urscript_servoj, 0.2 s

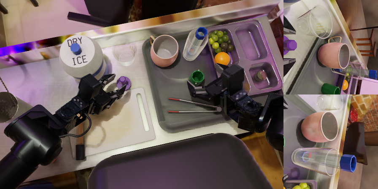R joints 29 -70 23 -132 -52 4 -30, 343 -217 103, 81 29 -51, 34 -94 0, 102. L joints -4 51 -42 -124 36 27 -4, 367 53 90, 49 -71 -50, -82 -57 0, 43. Camera 152 15 821, 22 -4 -98, -20 -98 0
servoj([0.5058, -1.2150, 0.4054, -2.3095, -0.9006, 0.0658, -0.5246]) # right
rq_move(11) # right
servoj([-0.0725, 0.8940, -0.7346, -2.1609, 0.6262, 0.4770, -0.0738]) # left
rq_move(151) # left

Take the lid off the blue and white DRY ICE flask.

rq_move(12) # right
servoj([-0.0233, 1.0070, -0.6630, -2.2816, 0.7108, 0.4878, -0.0399]) # left
rq_move(149) # left
